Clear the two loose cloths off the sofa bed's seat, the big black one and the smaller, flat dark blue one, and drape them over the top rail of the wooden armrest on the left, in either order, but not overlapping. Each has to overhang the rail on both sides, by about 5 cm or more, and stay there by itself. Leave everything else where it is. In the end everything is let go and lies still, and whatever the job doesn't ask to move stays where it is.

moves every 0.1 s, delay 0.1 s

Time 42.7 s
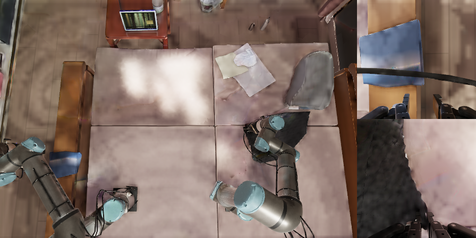C580 R617835286483599498402483491012 L318781253511599500401511502040

R474500499500501500490 L512501511
R474500500 L512501511
R474500500 L512501511
R474500500 L512501511
R473500500 L512501511
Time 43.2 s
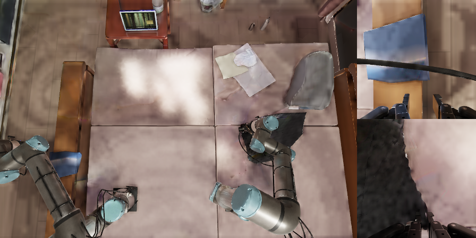C580 R609835286483599498402483492012 L322781256511599499401511502040

R474500500 L512501510
R474500500 L512501510
R474499501 L512501510
R474499501500501501490 L512502511
R474500501 L512502511500499499500
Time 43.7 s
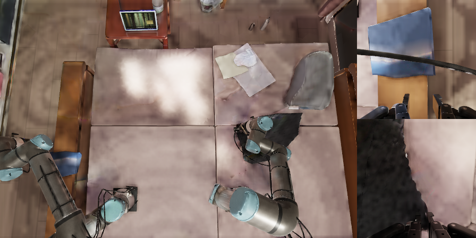C580 R602835286483599498402483492012 L325782259511599499401511502040

R474500501 L512502511
R474500501 L512501511
R473500501 L512502511
R474500501 L512502510
R474500502 L512503510
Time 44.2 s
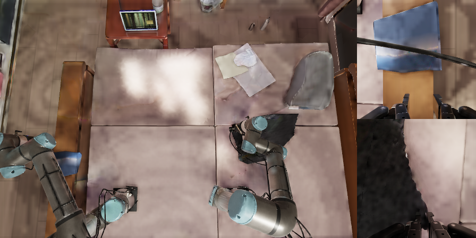C580 R595835286483598499402483493012 L328782262512599500401512502040

R474500502500501500490 L512503510
R474500503 L512502511
R474500503 L512502511
R474500503 L512501511
R474500503 L512501511
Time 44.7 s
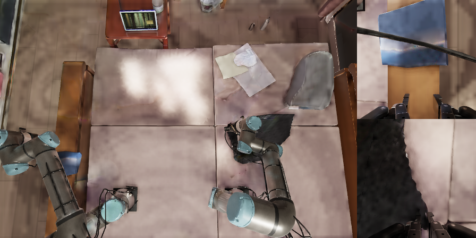C580 R587835286483599499402483494011 L332783265512599499401512502040

R474500504 L512501511
R475500504 L511501510
R475500504 L511502510
R475500504500501500490 L512502510
R474500505 L512502511
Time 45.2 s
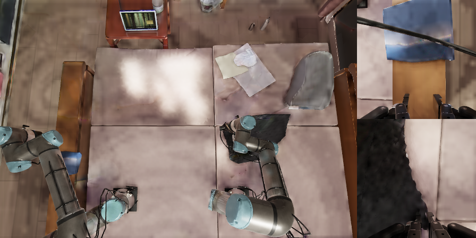C580 R580835287483599499402483494011 L335784268512599499401512502040

R474500505 L512502511
R474500505 L512502511501500499500
R474500505 L512502511
R474500505500501500490 L512502511
R475500505 L512502510
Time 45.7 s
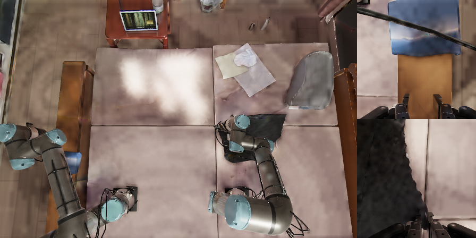C580 R573835288483599499402483495011 L339785271512599500401512502040

R475500506 L512502510
R475500506 L512502510
R475500507500501500490 L512503511
R475500507 L512503511
R475500507 L512503511
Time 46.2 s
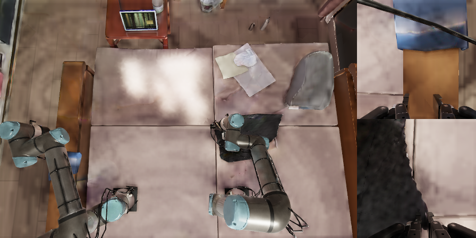C580 R565835290484599499401483496011 L342785274513599500401513502040

R475500507 L512503511
R475500507500501501490 L512503511
R475500507 L512502511
R475500507 L512502511
R475500507 L512502511
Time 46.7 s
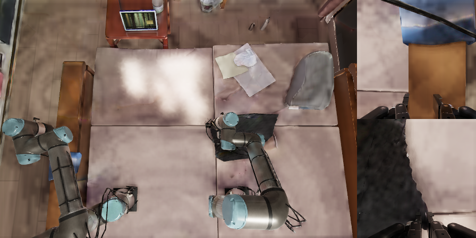C580 R558836292483599499401483497011 L345786277513599500401513502040

R475500508500501500490 L512502510500500499500
R475500508 L512503510
R475500508 L512503511
R475500508 L512503511
R475500508500501500490 L512502511
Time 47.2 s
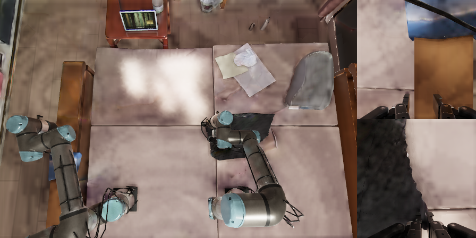C580 R551836294483599499401483498011 L349787280513599500401513502040

R476501508 L512502511
R476501508 L512502511
R476501509 L512502511
R476500509500501500490 L512502511
R476500509 L512502511
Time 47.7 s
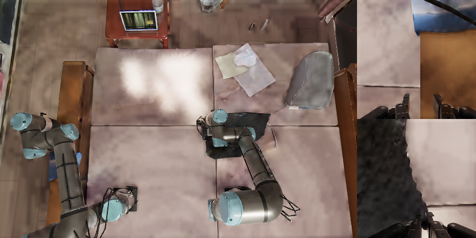C580 R544836296483599500401483499011 L352787283513599500401513502040

R476500509 L512502511
R476500509 L512502511
R476500509500501500490 L512502511500500499500
R476500508 L512502511
R476500508 L512501511
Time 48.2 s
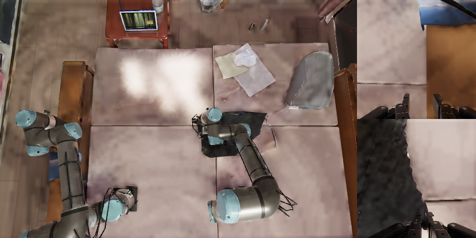C580 R537836299483599500401483500011 L356788286514599500401514502040

R476500508 L512501511
R476500508500501500490 L512501512
R476500508 L512502512
R476501508 L512502512
R476501508500501501490 L512502512
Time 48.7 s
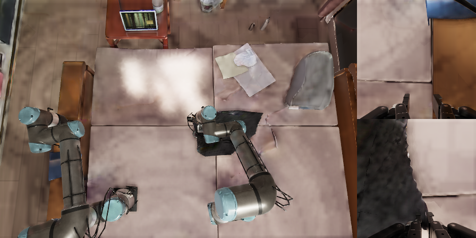C580 R530836302484599500401483501011 L359789289514599500401514502040

R475501508 L512502511
R476500508 L512501511
R475500508499501500490 L512501511
R476500508 L512501511
R476501507 L512502511500499499500
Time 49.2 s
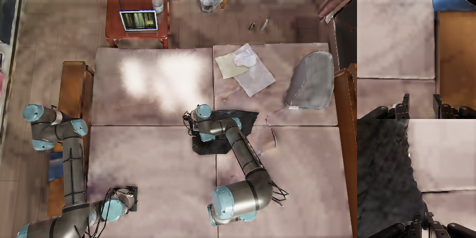C580 R523836304483599501401483502011 L362789292514599500401514502040

R476501507500501500490 L512502512
R476501507 L512502512
R475501508 L512502512
R475501508 L512501512
R476500508500501500490 L512501511
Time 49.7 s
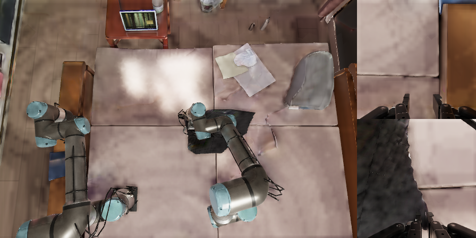C580 R516837306483599501401483503011 L366790296515599500401515501040

R476501508 L512501511
R476501507 L512502511
R476501507 L512502511
R476501507 L512502511
R476502507499500499490 L512502511
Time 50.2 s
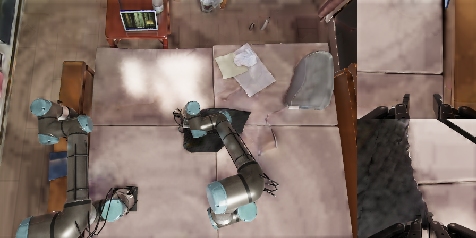C580 R509837309483599501401483504011 L369791299515599500401515501040

R475502508 L512501512
R475502508 L512501512
R476502507 L512501511501500499500
R476502507500500498490 L512502511
R476502507 L512502511
